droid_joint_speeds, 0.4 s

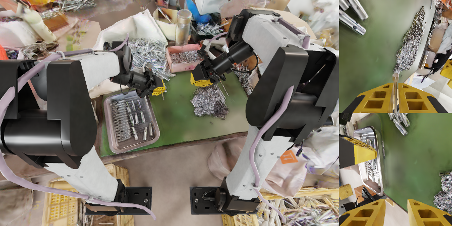R joints -5 124 108 -87 -42 -24, 383 -91 136, -10 69 -72, 20 -69 -69, 23. L joints -1 112 75 -41 53 -24, 385 34 92, 12 -79 -60, 24 -56 79, 3. Camera 56 7 550, 44 0 -90, 0 -100 0

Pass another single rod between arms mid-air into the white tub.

[-0.15, 0.04, 0.07, 0.42, 1.06, -0.14, 0.75, 0.55, 0.05, 0.30, -0.83, -0.54, 0.64, 1.00]
